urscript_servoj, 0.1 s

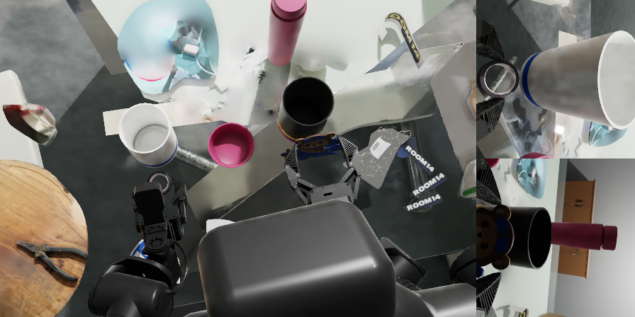R joints 20 -20 35 -78 -5 -32 -36, 347 -165 117, 98 0 -19, 1 -100 9, 84. L joints 23 21 -24 -104 27 20 29, 324 168 28, 70 0 -71, 1 -100 0, 49. Camera 94 40 1275, 20 -4 -98, -18 -98 0
servoj([0.3445, -0.3422, 0.6083, -1.3546, -0.0848, -0.5643, -0.6299]) # right
rq_move(28) # right
servoj([0.4047, 0.3661, -0.4187, -1.8126, 0.4746, 0.3473, 0.5141]) # left
rq_move(122) # left

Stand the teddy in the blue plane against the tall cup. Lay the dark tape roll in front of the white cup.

servoj([0.3442, -0.3419, 0.6087, -1.3599, -0.0851, -0.5626, -0.6298]) # right
rq_move(75) # right
servoj([0.4040, 0.3658, -0.4198, -1.8116, 0.4739, 0.3460, 0.5143]) # left
rq_move(153) # left
